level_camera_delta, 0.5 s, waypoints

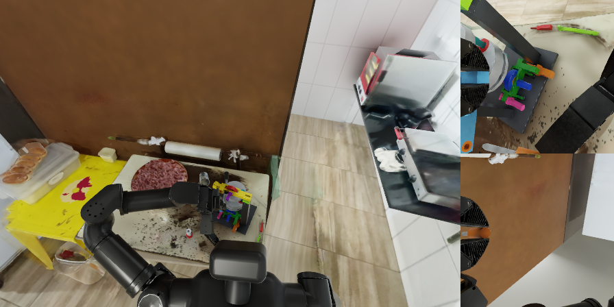R -102 976 433, -66 -39 64, 27 -92 -29, 13. L -30 954 526, 27 91 33, -96 26 8, 14. Camera 1207, 1 73 68, 100 -2 0

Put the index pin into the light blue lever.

R511482521493508525487 L529480484515518514486
